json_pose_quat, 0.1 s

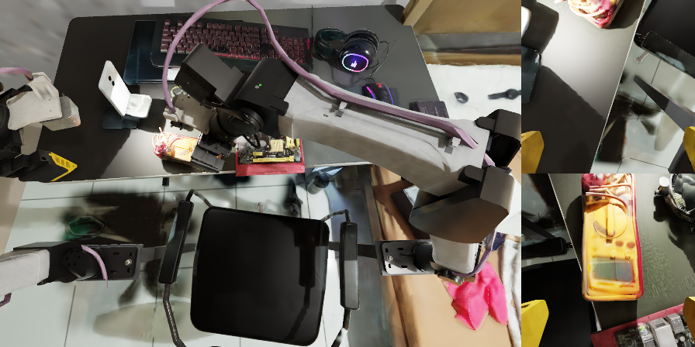R 262 111 123, 14 50 -85, 97 -26 0, 93. L 227 367 187, 8 -23 -97, -93 -38 1, 93. Camera 56 5 547, 29 -2 -96, -1 -100 1
{"right": {"position": [0.262, 0.111, 0.123], "rotation": [0.164, -0.763, -0.586, -0.216], "gripper": 0.093}, "left": {"position": [0.227, 0.367, 0.187], "rotation": [0.072, 0.824, -0.554, 0.097], "gripper": 0.093}}

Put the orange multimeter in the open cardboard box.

{"right": {"position": [0.269, 0.133, 0.080], "rotation": [0.162, -0.766, -0.586, -0.209], "gripper": 0.094}, "left": {"gripper": 0.094}}
